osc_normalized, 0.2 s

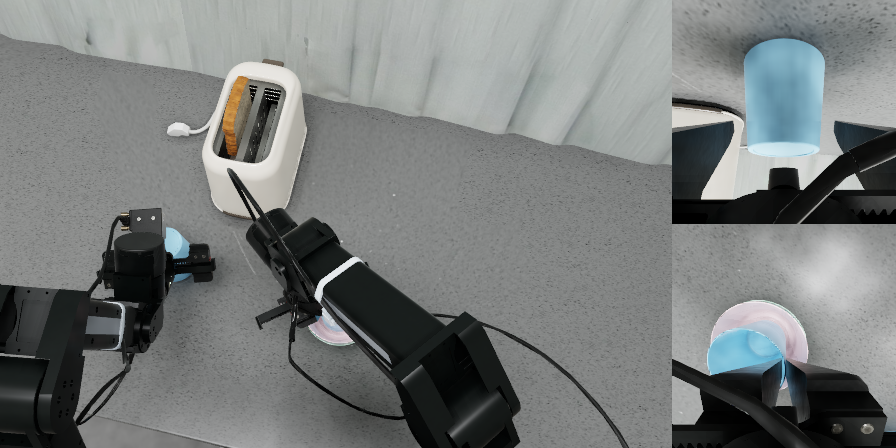R 328 24 95, 6 -9 -99, -48 87 -11, 4. L 410 279 66, 70 12 -71, -17 99 -1, 83. Camera 64 -4 991, 41 2 -91, 9 -100 2

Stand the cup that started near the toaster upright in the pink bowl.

[0.003, -0.002, -0.002, -0.022, 0.013, 0.000, 0.44, 0.000, -0.002, -0.003, 0.009, -0.001, 0.002, 0.01]
